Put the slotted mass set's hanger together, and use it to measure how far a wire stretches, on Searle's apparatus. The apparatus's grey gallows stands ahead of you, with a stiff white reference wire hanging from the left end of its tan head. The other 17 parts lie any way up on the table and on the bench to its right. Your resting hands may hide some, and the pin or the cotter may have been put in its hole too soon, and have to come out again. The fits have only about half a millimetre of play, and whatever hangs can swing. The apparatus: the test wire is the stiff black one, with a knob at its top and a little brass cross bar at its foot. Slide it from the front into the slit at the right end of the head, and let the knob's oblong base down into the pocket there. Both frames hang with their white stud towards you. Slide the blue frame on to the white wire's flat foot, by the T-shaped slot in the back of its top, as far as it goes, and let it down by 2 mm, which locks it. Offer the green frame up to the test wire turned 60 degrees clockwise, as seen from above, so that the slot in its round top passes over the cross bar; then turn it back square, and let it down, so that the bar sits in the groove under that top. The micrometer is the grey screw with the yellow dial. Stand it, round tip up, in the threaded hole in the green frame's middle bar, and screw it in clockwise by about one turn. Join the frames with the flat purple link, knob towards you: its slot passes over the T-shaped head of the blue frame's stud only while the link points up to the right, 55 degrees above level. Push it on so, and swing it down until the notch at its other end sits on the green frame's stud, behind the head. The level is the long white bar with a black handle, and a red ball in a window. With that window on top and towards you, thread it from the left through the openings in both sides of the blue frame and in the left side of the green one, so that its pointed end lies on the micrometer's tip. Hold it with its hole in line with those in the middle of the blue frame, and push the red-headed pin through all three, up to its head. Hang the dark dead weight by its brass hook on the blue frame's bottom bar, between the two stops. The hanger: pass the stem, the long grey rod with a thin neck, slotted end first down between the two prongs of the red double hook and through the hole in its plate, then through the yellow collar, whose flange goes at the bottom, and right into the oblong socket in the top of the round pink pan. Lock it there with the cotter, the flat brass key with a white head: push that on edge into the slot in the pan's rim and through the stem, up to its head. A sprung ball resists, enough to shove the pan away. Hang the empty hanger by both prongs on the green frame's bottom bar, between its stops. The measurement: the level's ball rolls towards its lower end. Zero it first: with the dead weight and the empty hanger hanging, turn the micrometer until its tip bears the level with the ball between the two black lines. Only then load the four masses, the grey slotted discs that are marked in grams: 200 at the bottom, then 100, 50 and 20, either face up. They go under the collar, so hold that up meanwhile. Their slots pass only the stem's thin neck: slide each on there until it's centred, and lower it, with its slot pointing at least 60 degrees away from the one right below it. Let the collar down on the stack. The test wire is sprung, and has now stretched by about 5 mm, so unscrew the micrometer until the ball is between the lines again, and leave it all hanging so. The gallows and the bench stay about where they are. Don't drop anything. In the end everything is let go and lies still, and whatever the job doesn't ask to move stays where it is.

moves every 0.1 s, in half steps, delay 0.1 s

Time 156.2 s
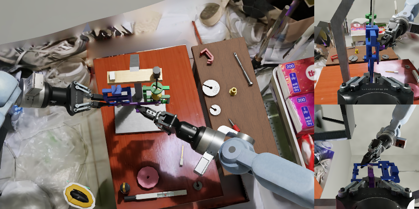C572 R487777337411501546500400501013e620732258 L471784341587549504504501400011e386709259

hold
R500502498500500500515
R500502500500500500515
R500502500500500500512
hold
hold
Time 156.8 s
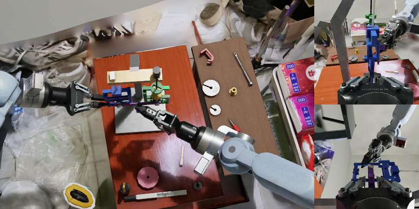C572 R488777337411501546500400501026e620732259 L471784341587549504504501400011e386709259

hold
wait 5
L498500500500500500514
L500500500500500500514
L500500500500500500510
hold
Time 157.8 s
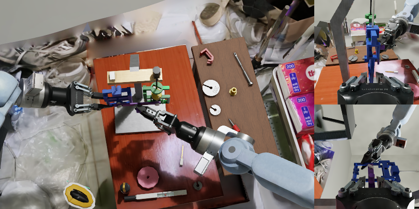C572 R487777337411501546500400501026e620732258 L471784341587549504504501400022e385709259

hold
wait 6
R514500493 L482490499
R525500486 L466482499
R539502479 L446470500
R542500477 L436464501
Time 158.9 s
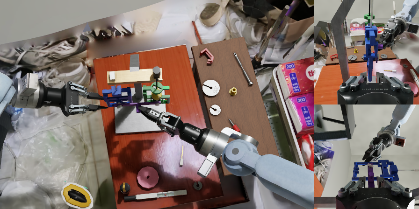C572 R491777336411500546500400501026e622730257 L467782340587549503504501400024e384707257

R533502482 L448472502
R521502488 L476504480502490500500
R515498491 L501528454500484500500
R519500491 L505544429498484498500
R512500493 L509526453498492498500
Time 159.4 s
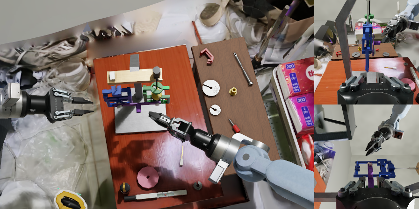C572 R497777332411501546500400501026e626726255 L459781335587549512512502401024e378704248

R504500498 L509530453498492500521
L511534453500486500521
L511548431498484500515
L510532451498490500500e491504457
L512528451498492500500e493504460
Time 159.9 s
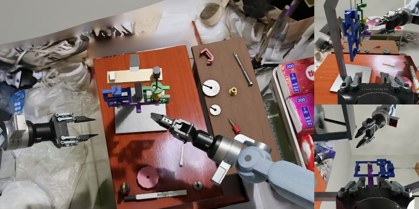C572 R498777331411501546500400501026e627725254 L461790323585549521524501403044e374703236

L511532453500486500500
L509546435498484500500
L510532451498490498500
L511530453498490498500
L508536451500484500500
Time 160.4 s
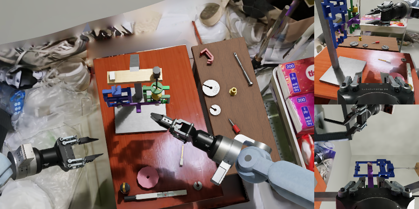C572 R498777331411501546500400501026e627725254 L463798313582549531535501406044e373702227

L511548431498484500500
L510530449498492500500
L509530453498490500500
L507536453500484500500
L513548429496484498500
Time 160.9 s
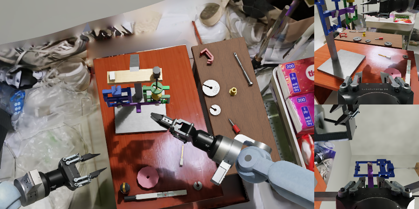C572 R498777331411501546500400501026e627725254 L465807302577549542547502412044e372702221

L508530451498490498500
L509530453498490500500e504512476
L506536451500486500500e506518473
L515546435498484498500
L511532455498488500500
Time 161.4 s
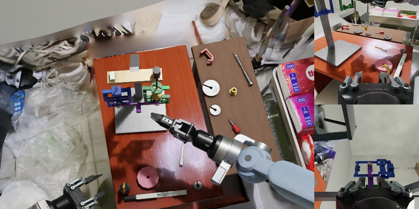C572 R498777331411501546500400501026e627725254 L466816289571549551557502418044e373705216

L513532463496490500500
L516532475500490500500
L522536468500492498500
L514530473498492500500
L507522483
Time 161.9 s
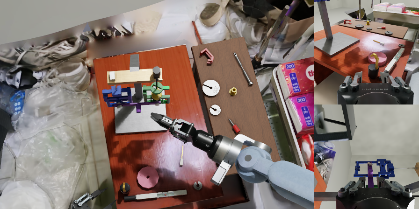C572 R498777331411501546500400501026e627725254 L470824282566549557565501424044e376711214

L510514497
L511510507
L511510511e510518493
L509508513e510516493
L509508509
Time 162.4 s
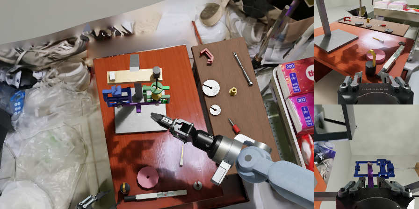C572 R498777331411501546500400501026e627725254 L472827282565549557566500425044e377715213

L511508509
L511508507
L507504508
L500500504
hold
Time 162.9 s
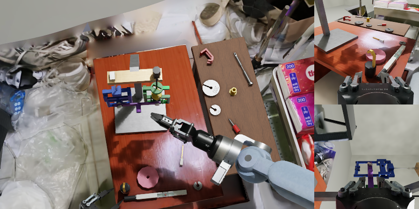C572 R498777331411501546500400501026e627725254 L474829283565549557566500425044e379717213

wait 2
L509506511500498500500
L515512517
L520512521502496498500
L507508514
L507508510
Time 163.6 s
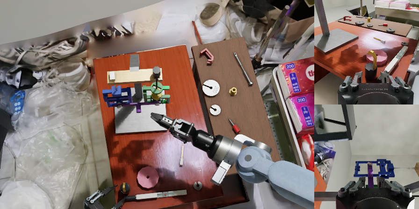C572 R498777331411501546500400501026e627725254 L477830285565549558567500425044e381720214

L507508510
L511508511
L509508511
L509510511
L507508512
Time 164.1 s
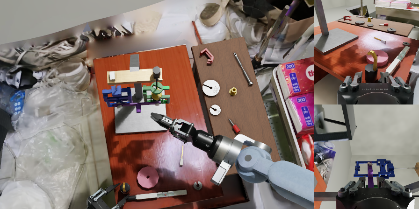C572 R498777331411501546500400501026e627725254 L479832287565549559567500426044e382723215

L505504508
L502502504
hold
hold
L500502502500500500460
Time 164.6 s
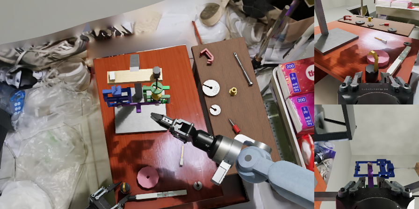C572 R498777331411501546500400501026e627725254 L480833288565549559567500426044e383724216

L500502502500500500460
L500500500500500500468
L500500500500500500471
L500500500500500500471
L500500500500500500471
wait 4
L500482500
L500462500
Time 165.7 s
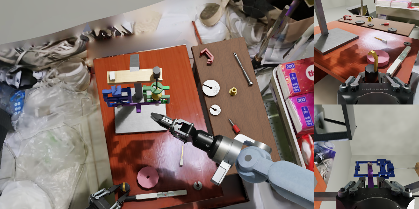C572 R498777331411501546500400501026e627725254 L480833288565549558567500426030e382724216

L501438518
L503424536502496498490
L505422570502494498490
L505430592502492498490
L504428608504490498490
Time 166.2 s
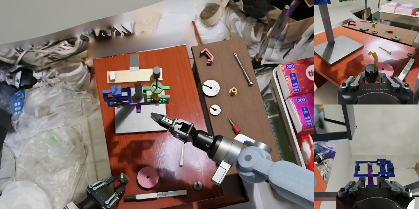C572 R498777331411501546500400501026e627725254 L479820296562550560569500428030e379717216

L502430606504490498490e503504510
L504430606504492498490e505510510
L506430606504492498490
L504440588504494498490
L505454564504496498490
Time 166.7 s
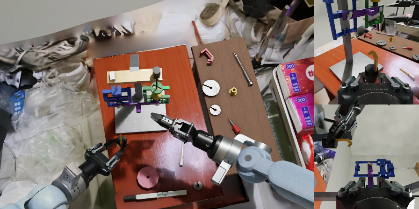C572 R498777331411501546500400501026e627725254 L479805321557550565575500434030e379718220

L503472544502496500490
L505476536
L504476530
L504484526
L504490522
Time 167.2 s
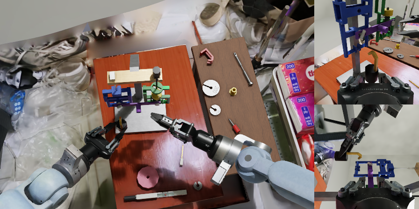C572 R498777331411501546500400501026e627725254 L479800331556550566576501435030e380719224

L501492520
L499492520e506510500
L499494520e508512499
L499494518
L499496512
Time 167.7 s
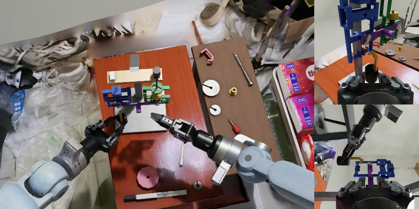C572 R498777331411501546500400501026e627725254 L479799335556549566576500435030e381721225

L503494508
L502494506
L502494504
L502494504
L502494504
L502494504
L502496502
hold
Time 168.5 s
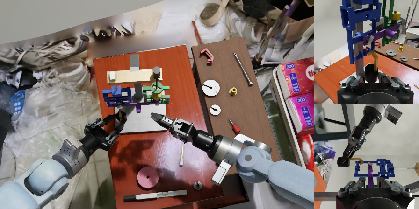C572 R498777331411501546500400501026e627725254 L479799336556549567576501435030e381721226

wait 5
L501498510
L499498520
L497500516
L495502514500498500490
L495504514
L495502516
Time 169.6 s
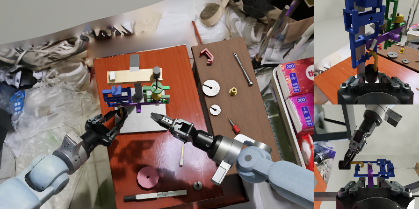C572 R498777331411501546500400501026e627725254 L479798339556548567576500435030e382723227

L495500516
L497500516
L495500516
L495502512
L496502506
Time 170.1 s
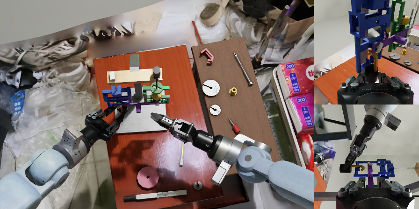C572 R498777331411501546500400501026e627725254 L479798343556548567576500436030e383723229

hold
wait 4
L496502500500500498490
L494502500
L494502500
hold
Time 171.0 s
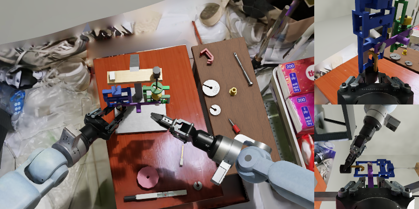C572 R498777331411501546500400501026e627725254 L478798343557548567576500436030e383724229

hold
hold
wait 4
L500506500
L500512498502502502490
L502512498
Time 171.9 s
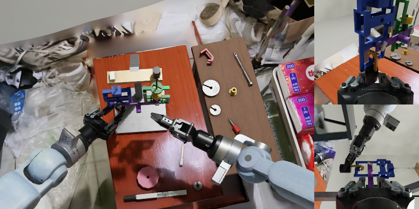C572 R498777331411501546500400501026e627725254 L477799343556548567577500436030e383724229

L506514498
L506514498
L504512498
L504508498
L506502498
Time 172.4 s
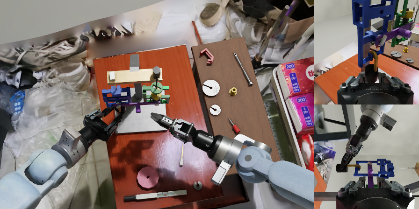C572 R498777331411501546500400501026e627725254 L477802343556548567576501435030e384724229

L506502498
L506500498
L506500498
L506500498
L506500498
L506500498
L504502500
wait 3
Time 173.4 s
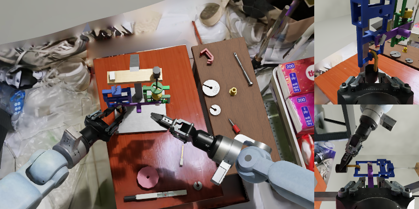C572 R498777331411501546500400501026e627725254 L478802343557548567576501435030e384725229

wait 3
L500500500500500500515
L500500500500500500515
L500500500500500500513
L498500500500500500505
L498500500
L500502498
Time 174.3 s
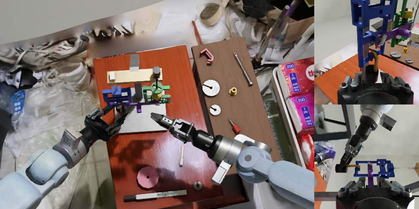C572 R498777331411501546500400501026e627725254 L478802343557548567576501435044e384724229

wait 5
L489492487
L478484474
L465476458498502502500
L464472447
L475478462498502502500
L495504454495512508484
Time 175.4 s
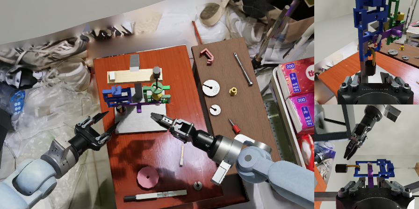C572 R498777331411501546500400501026e627725254 L472797335557549566575501434044e379717223

L504520442493522513484
L498522448495520512488
L500522448493520513500
L501526438491522517500
L500520452493518513500e495492490
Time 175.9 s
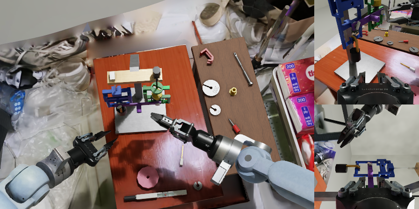C572 R498777331411501546500400501026e627725254 L472802321561559553562505422029e376711221

L502520450493520513500e497494490
L502526442493522515500
L502520450495518512500
L502520450493518513500
L502524440491524515500
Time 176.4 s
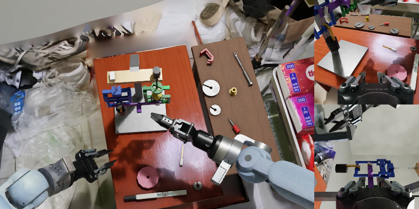C572 R498777331411501546500400501026e627725254 L472808307562569538547507412028e375709220

L502520450493520513500
L500520450495518512500
L502526440493522517500
L502522448493518513500
L506518451493518511500
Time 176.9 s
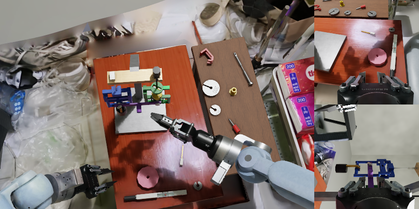C572 R498777331411501546500400501026e627725254 L472815293558579522528506404028e374708222

L504524444493522515500
L506520449493520513500
L511522465495514508500e508520503
L512526479496510506500e512526503
L515526481496506504500
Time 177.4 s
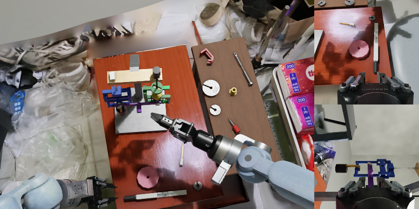C572 R498777331411501546500400501026e627725254 L474821281552585509512503401028e375710224

L507522485498504504500
L505514488
L504514494
L506514500
L506514500
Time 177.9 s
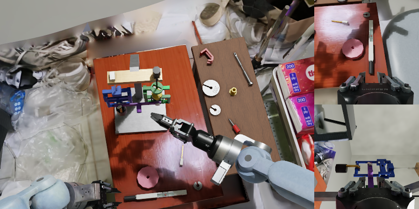C572 R498777331411501546500400501026e627725254 L476825279550586507509502400028e377714225

L506514502
L506516502
L506514500
L502508498
hold
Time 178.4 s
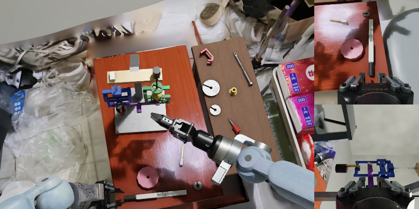C572 R498777331411501546500400501026e627725254 L478828279550586507509502400028e379717226

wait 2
L504514502498500500500
L508524501
L510526501
L506514500
L506510500
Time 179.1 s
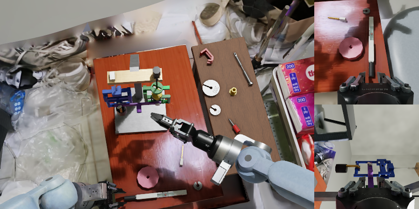C572 R498777331411501546500400501026e627725254 L479832279550586506510501400028e381720227

L506512502
L508514501
L508514501
L508512499
L508512499
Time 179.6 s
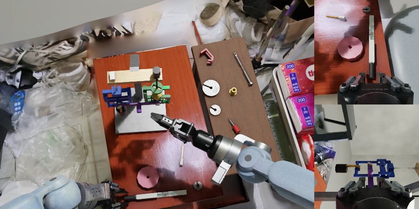C572 R498777331411501546500400501026e627725254 L481835280550586506510501400028e382722228

L504506500
hold
hold
hold
L500500500498502500472
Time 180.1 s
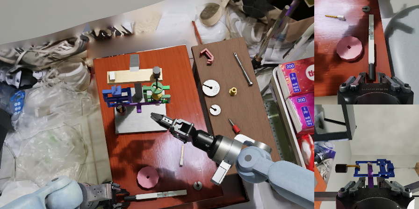C572 R498777331411501546500400501026e627725254 L481836280550586506510501400028e383723228

L500500500498502500472
L500500504500500500482
L502500502500500500488
L502498502500500500488
L500498502500500500488
L500498500
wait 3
R504500502494502502500 L500480502
R506502502488504505500 L500462500
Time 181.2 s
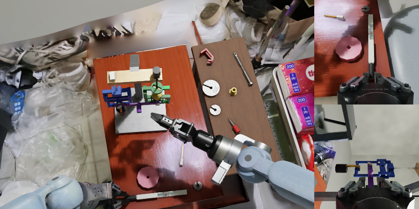C572 R498777331411501546500400502026e627725254 L481836279550587505509500400013e383723228

R508502501483506509500 L491442511498502498490
R510500501479506512500 L481434519
R508500499484504507500 L482452525
R508500501486504507500 L474464528498502500490
R508500501481506509500 L460466533
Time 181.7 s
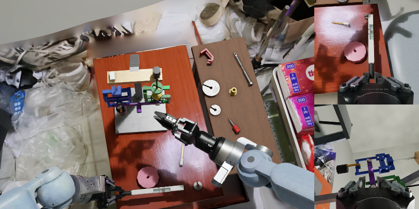C572 R501777332414501550508402516026e628725252 L478824281550586503507499400013e379717228

R510502501479506512500 L446462554498500502490
R506498500488504507500 L464476535
R508500501486504507500 L466474535500500502490
R510500503481506509500 L458466533496502500490
R510502501481506509500 L448458550
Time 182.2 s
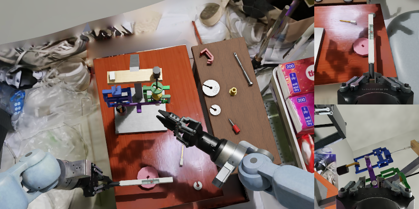C572 R503777333416503554517406531026e629724251 L469817289549587499506495400013e377712230

R506500498488504507500 L463472539
R506500500486504507500 L464472531500500502490
R508498501481506511500 L460464531
R510498501479506512500 L449456548500500500490
R506500500486502507500 L466470533
